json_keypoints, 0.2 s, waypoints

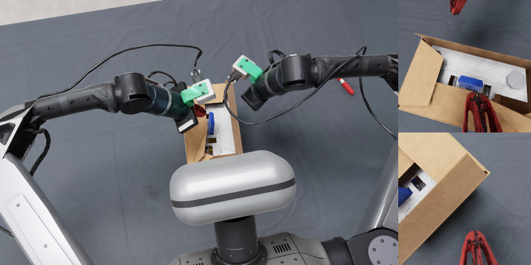R 442 -157 254, 32 25 -91, 61 -79 0, 0. L 402 -20 298, 4 -63 -78, -100 -9 2, 0. Camera -26 80 1287, 36 -8 -93, -22 -98 0
{"right": {"points": [403.6, -187.2, 363.8, 435.7, -149.2, 254.1, 448.0, -165.0, 254.1]}, "left": {"points": [396.8, 55.5, 391.2, 391.8, -20.9, 298.2, 411.7, -19.1, 297.9]}}

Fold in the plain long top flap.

{"right": {"points": [406.0, -155.4, 361.6, 438.6, -118.1, 251.8, 450.9, -133.8, 252.0]}, "left": {"points": [349.0, 34.4, 419.1, 341.0, -33.3, 319.8, 361.0, -33.1, 320.1]}}
